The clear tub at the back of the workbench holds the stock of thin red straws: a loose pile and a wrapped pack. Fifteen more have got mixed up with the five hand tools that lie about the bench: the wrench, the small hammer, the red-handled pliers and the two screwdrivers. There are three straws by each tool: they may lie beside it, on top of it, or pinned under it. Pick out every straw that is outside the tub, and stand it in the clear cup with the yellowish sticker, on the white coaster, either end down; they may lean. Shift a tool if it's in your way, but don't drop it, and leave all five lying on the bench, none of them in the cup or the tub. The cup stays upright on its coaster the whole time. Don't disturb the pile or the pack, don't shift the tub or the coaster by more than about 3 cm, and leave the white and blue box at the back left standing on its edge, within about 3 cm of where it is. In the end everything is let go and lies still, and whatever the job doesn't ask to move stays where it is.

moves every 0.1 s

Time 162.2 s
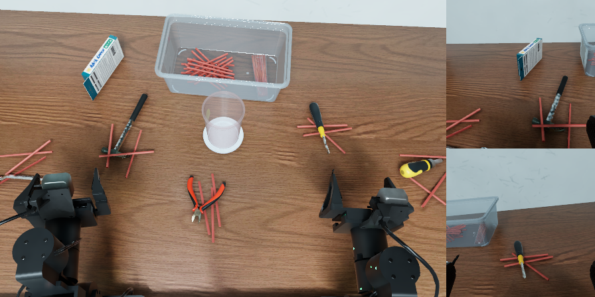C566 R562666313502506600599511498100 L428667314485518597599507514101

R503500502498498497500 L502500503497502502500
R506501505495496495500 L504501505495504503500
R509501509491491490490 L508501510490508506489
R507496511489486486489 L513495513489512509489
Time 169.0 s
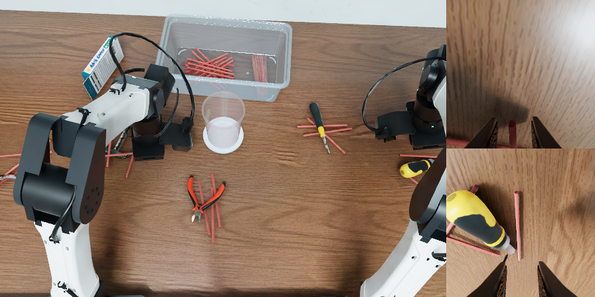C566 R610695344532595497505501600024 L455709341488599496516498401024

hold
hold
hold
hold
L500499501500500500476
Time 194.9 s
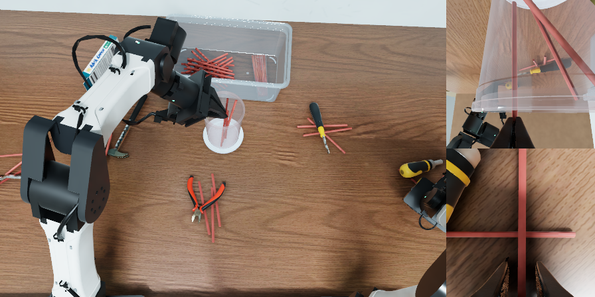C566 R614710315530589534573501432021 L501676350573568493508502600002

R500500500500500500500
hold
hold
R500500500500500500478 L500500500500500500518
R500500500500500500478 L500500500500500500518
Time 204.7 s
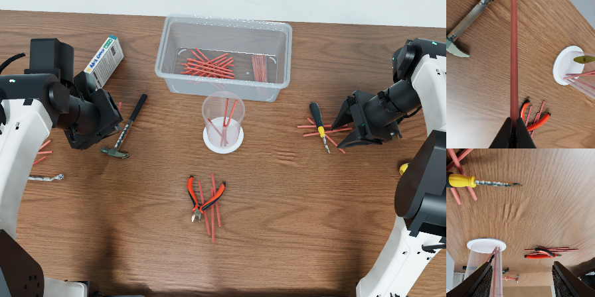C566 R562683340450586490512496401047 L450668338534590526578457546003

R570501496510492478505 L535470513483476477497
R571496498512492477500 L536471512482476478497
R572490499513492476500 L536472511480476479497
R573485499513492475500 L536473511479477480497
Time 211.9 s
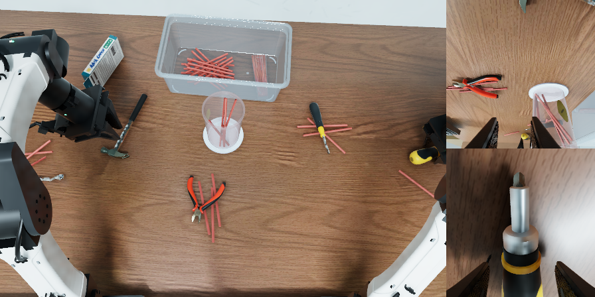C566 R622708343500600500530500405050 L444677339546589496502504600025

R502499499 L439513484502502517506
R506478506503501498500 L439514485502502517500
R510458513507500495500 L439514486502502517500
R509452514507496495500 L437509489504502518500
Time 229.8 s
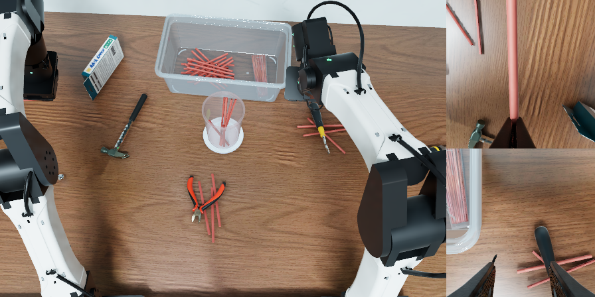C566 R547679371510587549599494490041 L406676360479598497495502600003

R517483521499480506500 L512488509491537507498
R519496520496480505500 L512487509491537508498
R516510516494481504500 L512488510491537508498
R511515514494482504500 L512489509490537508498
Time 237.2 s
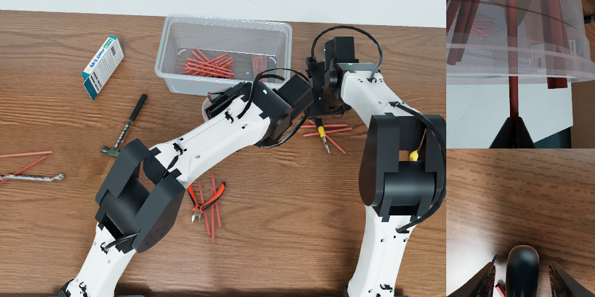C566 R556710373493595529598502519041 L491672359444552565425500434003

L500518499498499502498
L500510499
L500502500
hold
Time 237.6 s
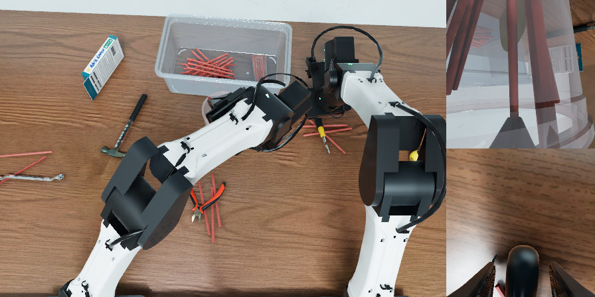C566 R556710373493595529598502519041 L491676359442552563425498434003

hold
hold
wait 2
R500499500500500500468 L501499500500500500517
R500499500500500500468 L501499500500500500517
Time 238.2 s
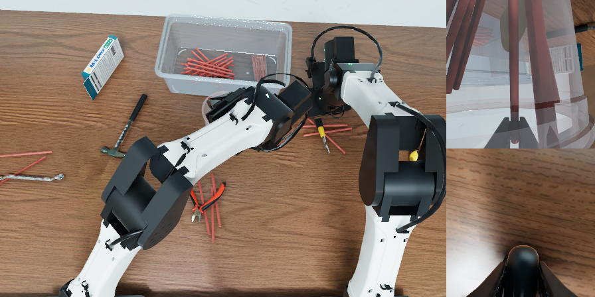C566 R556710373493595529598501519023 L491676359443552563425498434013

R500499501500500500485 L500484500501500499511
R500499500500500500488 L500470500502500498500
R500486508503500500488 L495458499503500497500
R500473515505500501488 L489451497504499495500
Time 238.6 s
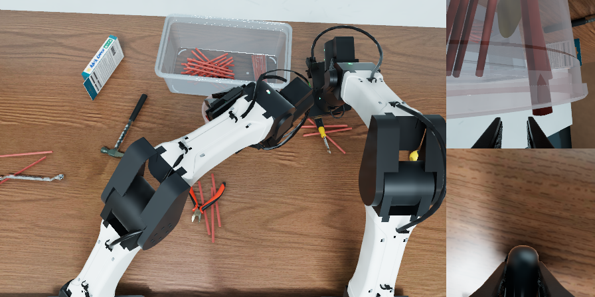C566 R556709373493596529598501519022 L491672358442552563425496434018

R507470523506496500490 L475450492505497493500
R514472527506492500490 L466448490507495490500
R518483525504487500490 L454461486507491488500
R518493521502484500490 L447477485506489487500
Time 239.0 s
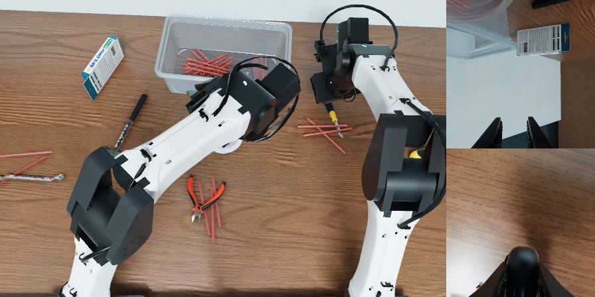C566 R562702380493595531597499525022 L481660355442552563429506430018

R513500517500481501490 L449492484506486484500
R509501515500479502490 L453498483506484483500
R508503515501479503490 L457500484508482480505
R508504515501480503490 L459502485510481478505
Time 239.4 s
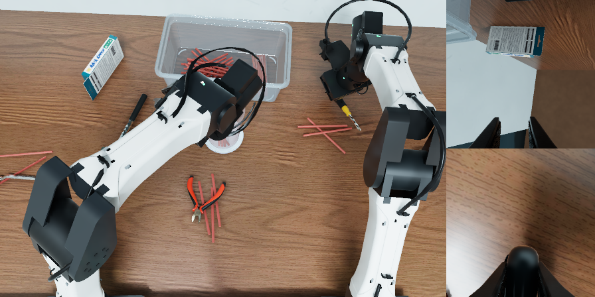C566 R567705384488596526591500542022 L466661351440557556443519420022

R507507513501483503490 L460501484512479476500
R506509512501485503490 L461501484513477476500
R503508509502489503490 L465501484514475475500
R500506508502492503490 L467503485514474474500
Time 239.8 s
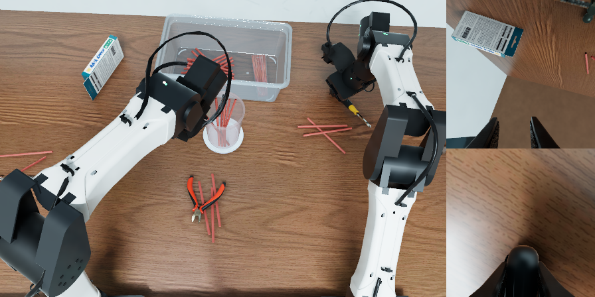C566 R571709386485596523585501553022 L453662347439563548469537413023

R497500506503495503490 L469504486515474474500
R496499505502497503490 L471504486515473475500
R496499503501498503490 L473504486515473475500
R496499503501499504490 L475504487515472476500
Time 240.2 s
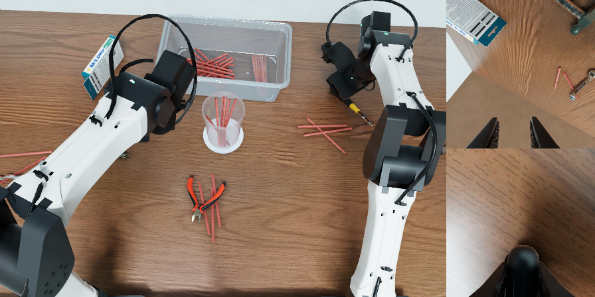C566 R571710387484596523583500555022 L443665344441570540503552414023

R496499503501499504520 L476504487515472476500
R496499502501499504520 L477504487515471477500
R497499502501500503514 L478505487515471477505
R498498501 L479505488515471478505
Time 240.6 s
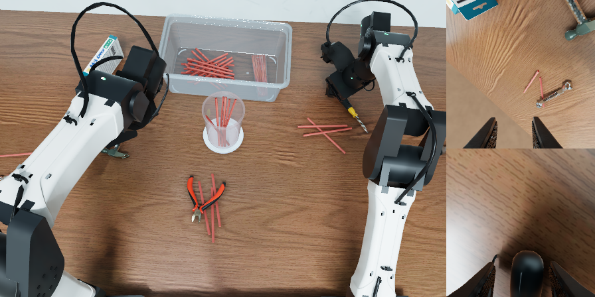C566 R570710387482595523583502556041 L434668342444576532537558427026

R500486503502500501500 L479506488514470478500
R501474504504500500500 L480506488514470479500
R501466501504500500500 L480506488514469479500
R501463496503500499500 L481506488514469480500
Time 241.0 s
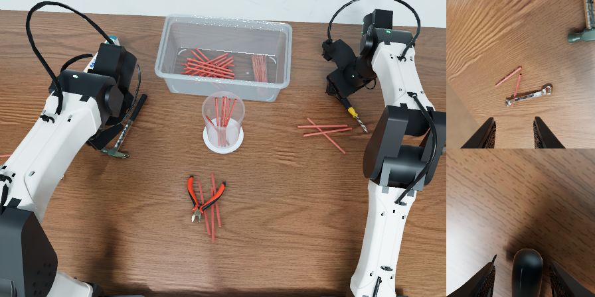C566 R569708386480596522583504556041 L427671339449582524566556450027

R501459485506499500494 L482506488514469480500
R502453478510498501494 L482506488514469481500
R503451465512497503491 L482506489514468481500
R503457459512496504494 L483506489513468482500
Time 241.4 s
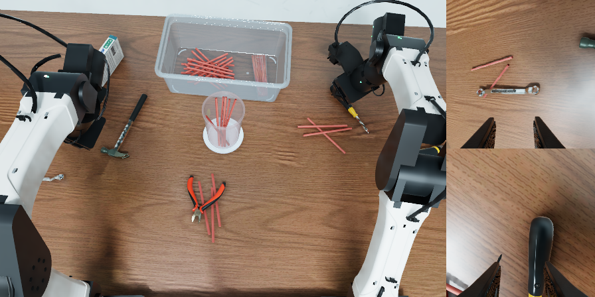C566 R570699379478593529582501557032 L419674337455588517586548481027

R501461454512494504491 L483507490513468482500
R500462452513493504494 L484508490512468483500
R499465455513493503500 L484509490511467483500
R499469457512494503500 L484510490511467484500
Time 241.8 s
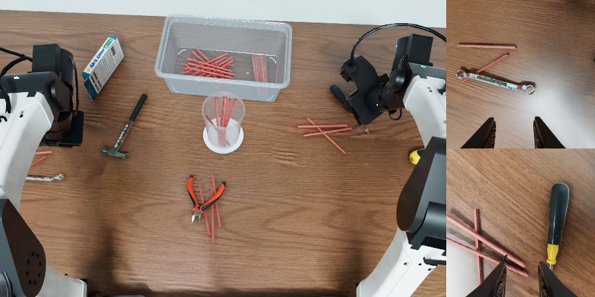C566 R571690365473588539579497561025 L412676334462592512592536516027

R498481462509494503500 L484513490510467484500
R497491465506495503500 L484515491508467484500
R497497472505495502500 L485517491507467484500
R497498477504496501500 L486517492507467484500
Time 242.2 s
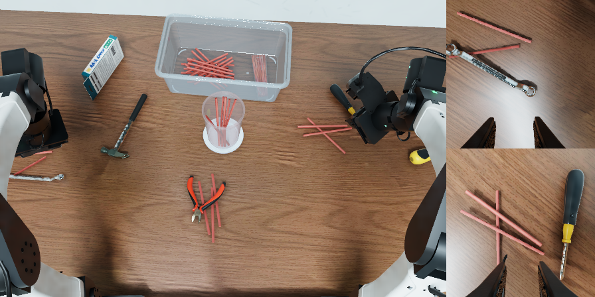C566 R571689355469585543577496564025 L405681332471595507584522549027

R497494485504497501500 L486515493507466485500
R497492490503498500500 L485514494507466485500
R497491494503499500500 L484511499508465486500
R497492494 L482506503509465487500
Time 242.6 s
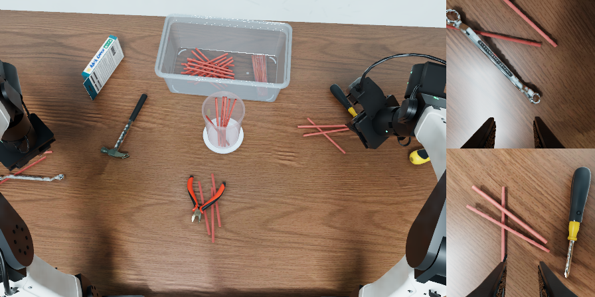C566 R571690354468584543576496565025 L399686329480598502564511576027

R498492494 L481502507510465489500
R498492494 L480501507510465489500
R499493496 L481504505509466489500
R499497497 L482507504508466488500
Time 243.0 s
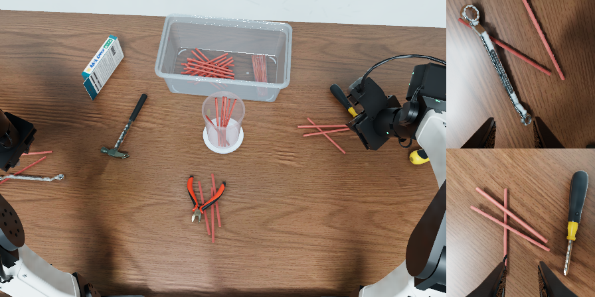C566 R571687352468584545576494565025 L392689330488599502534502594027

R499500498 L486508502506470489500
L489508502505473490500
L492505502504478492500
L493504503504481493500
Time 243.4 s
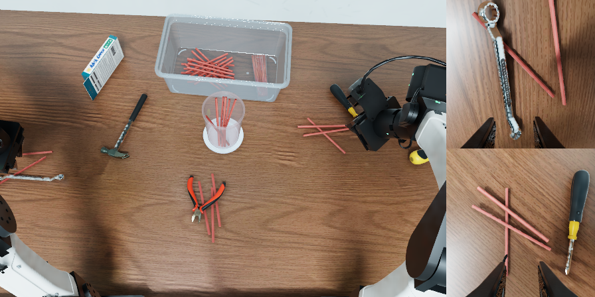C566 R570688352468584545576494565025 L388693330495600501509499600027

R498518491494500501500 L500506497501487493500
R495536481489500503500 L507511490499492492500
R496534483489500502500 L507508492499495494500
R498525491492500502500 L507506492499497495500
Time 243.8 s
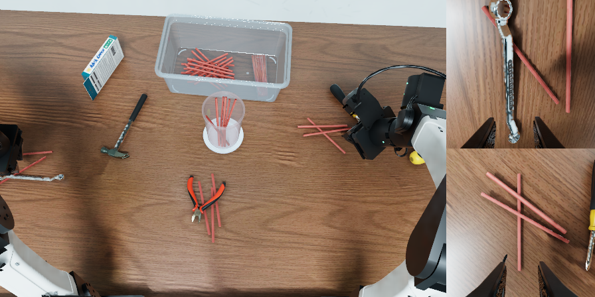C566 R569693348466585540576500565025 L388695329497600500501500600027

R499515497495500501500 L505503495500498495500
R499513498496500501500 L505503495500498496500
R499513498496500501500 L504503496500498496500
R499513497496500501500 L504503495500499496500
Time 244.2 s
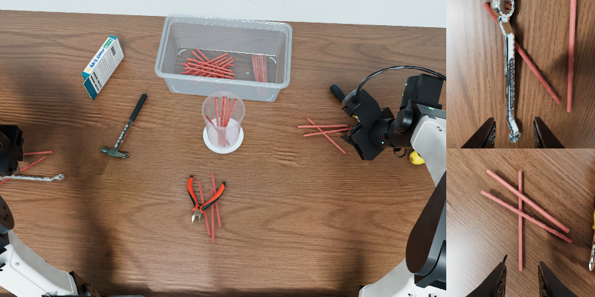C566 R569694348466586538576501565025 L388696328498600500500500600027

R500510498497500500500 L503502497500499497500
R500506499 L502501497
R500503499 L502500499
R500502499
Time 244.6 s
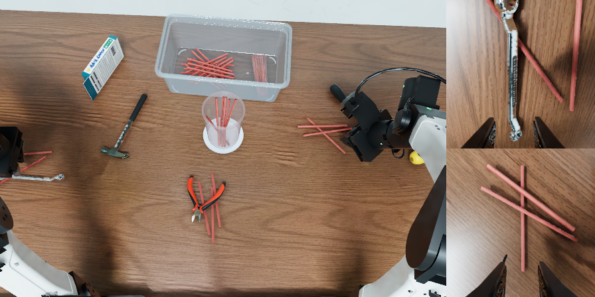C566 R569696347466586537576503565025 L389696328500600500499500600027

hold
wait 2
R499501501499498498500 L499509501
R497501502498495495500 L498518502
R495500504497489491500 L498526502
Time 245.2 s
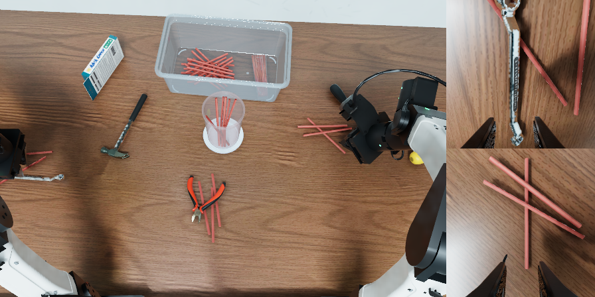C566 R568698346466588532574504567025 L389699328501600499499501600027

R492495509498484487500 L498529502
R491490515500479482500 L499525500
R490490516500476479500 L500520499
R490492515500474477500 L500514499
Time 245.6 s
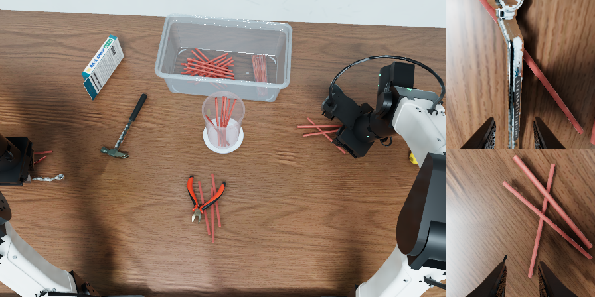C566 R563698348473594521558499581025 L389708327502600498499502600027

R491493515499473477500 L500511499
R492489518500473476500 L500507500
R493486522501472476500 L499504501
R492484524502472476500 L498502503
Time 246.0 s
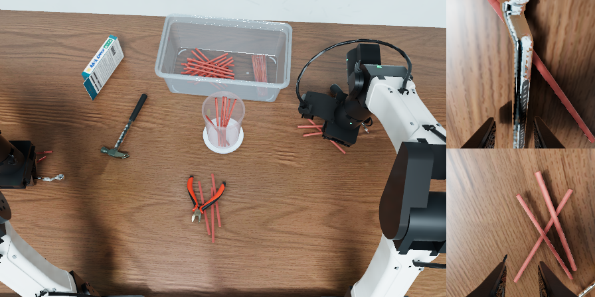C566 R558697351489599510532494595025 L390710326502600498499502600027

R492483524502473476500 L497501503
R491486522501473475500 L498501503
R491487520501473475500 L498501502
R493490517500476477500 L499500502
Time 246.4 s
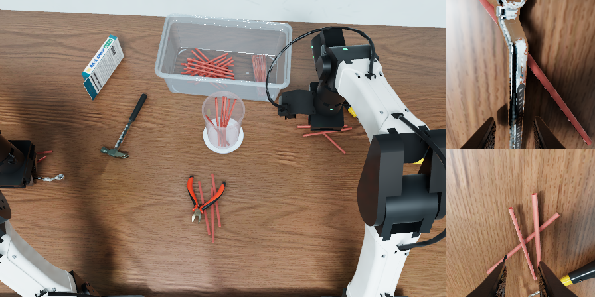C566 R553695356508599507502493600025 L390710327501600499499501600027

R495492514499478479500
R498493512500483483500
R499493510501487486500
R503498501498492490500
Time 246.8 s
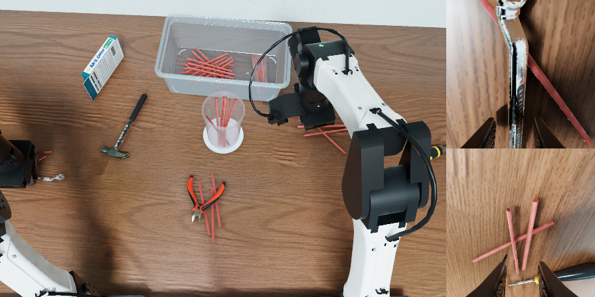C566 R551695357521598506485497599025 L390710327501600499499501600027

R505504493496495493500
R505504495497497495500
R503502496498498496500
R502500498499498497500
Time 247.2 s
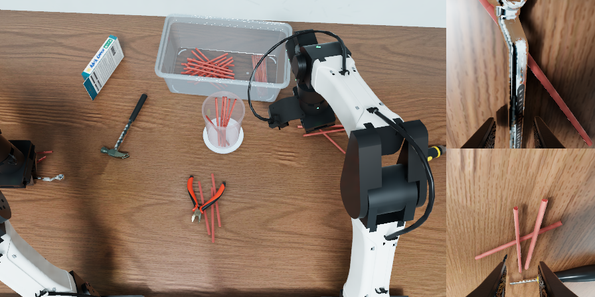C566 R552696356524597505482500598025 L390710327501600499499501600027

R502500498499498497500
R502500498499498497500
R502500498499499497500
R501500498
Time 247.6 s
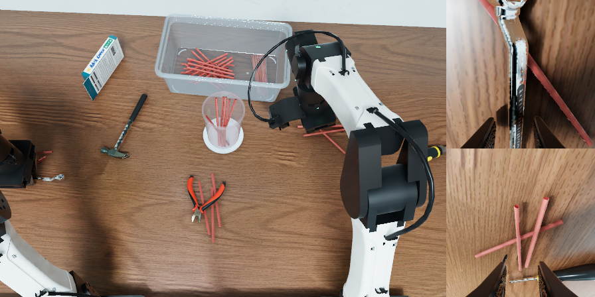C566 R552696356525597504482500598025 L390710327501600499499501600027

hold
hold
hold
hold
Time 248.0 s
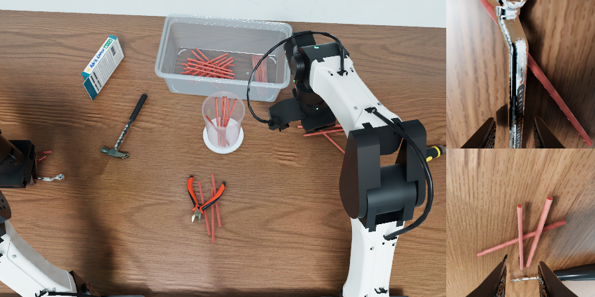C566 R553696356526596504481501598025 L390710327501600499499501600027

hold
hold
R498508501500500500489 L499500501501500500472
R496517501500500500489 L499499501501500500472
R497527500500500500494 L499500500500500500491
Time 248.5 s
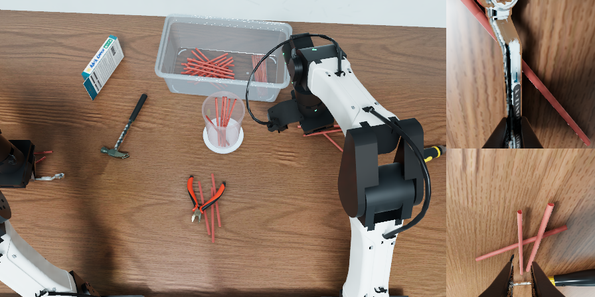C566 R552699356526596504481502598014 L389710327501600499499501600009

R498532499 L500500500500500500491
R500527497 L498490501501500501491
R501522496 L498480502503500502491
R500516496 L497476494503496502491
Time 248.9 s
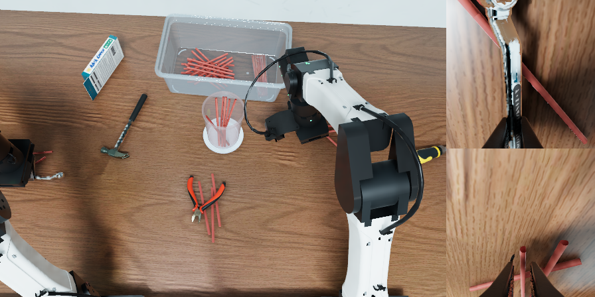C566 R552708355527596503480502598014 L389709327501600499499501600009

R500514497 L498475485503492502491
R500510498 L498479480503488502491
R500505499 L501489475502485501491
L504502475500486500491
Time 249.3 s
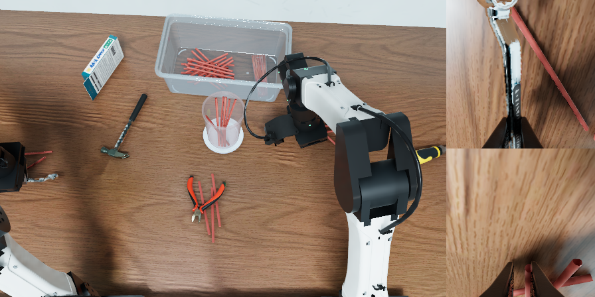C566 R552711354527596503480503598014 L388705322501600501489499599009

L505509478499488499491
L504510485500491500491
L503509489500493500491
L504506491499495499491
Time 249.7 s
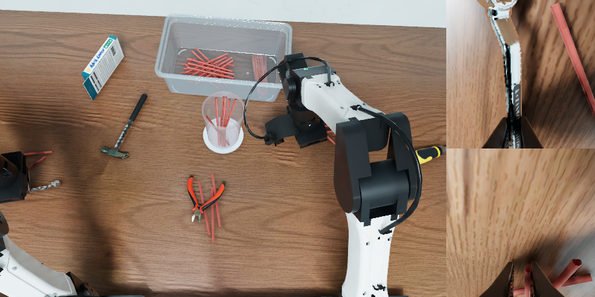C566 R552711354527596503480503598013 L388709319501600501481499598009

L504504491498497499491
L504503492498498499491
L504503492
L504503492498498499524
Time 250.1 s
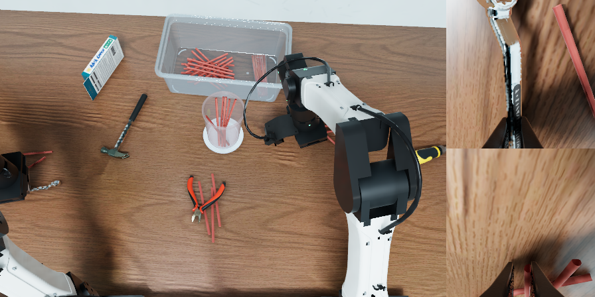C566 R552711354527596503480503598013 L388709319501600501481499598012

L504503492498498499524
L504503492498498499516
L504503493
L497489501501499501500
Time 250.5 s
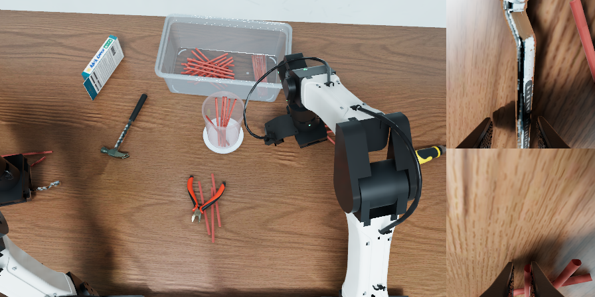C566 R552711354527596503480503598013 L389710318502600500480501598031

L490474509504499503500
L485465513506496501500
L479459517509492499500
L474461518511487495500
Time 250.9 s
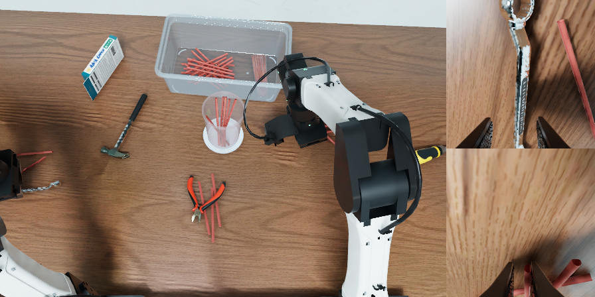C566 R552711354527596503480503598013 L386703318504600500474501597031

L471465519512483491500
L469472521513481488495
L469481521512481485495
L475488520511483485500
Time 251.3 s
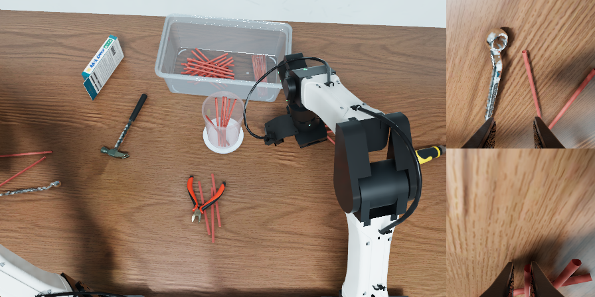C566 R552711354527596503480503598013 L375695322515598511454497589027

L477491520511485487500
L484494517509488490500
L488496515508491492500
L501503507503495492500
